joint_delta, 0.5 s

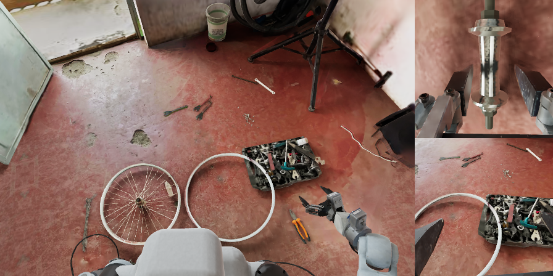R joints -146 50 112 121 61 -25 -46, 298 -459 523, 76 31 -57, 37 -93 -1, 101. L joints 120 -57 -45 -90 59 -26 22, 56 414 21, 28 -22 -94, -94 13 -31, 43. Camera 52 -48 1488, 46 -1 -89, -2 -100 0

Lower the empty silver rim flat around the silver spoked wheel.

R484498503500511512507443 L562498451417452517547501
